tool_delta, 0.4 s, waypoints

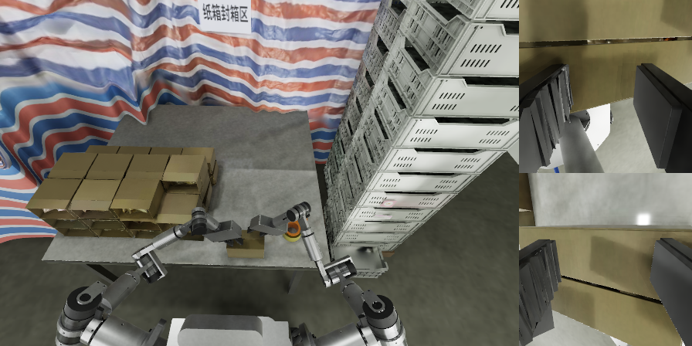R -4 1099 523, -48 86 18, 87 49 -2, 57. L -94 1106 473, 43 90 -1, 90 -43 -2, 40. Camera 1245, 1 78 62, 100 -1 0

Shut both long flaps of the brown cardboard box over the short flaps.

R502507475499499495501 L471513497507519502499
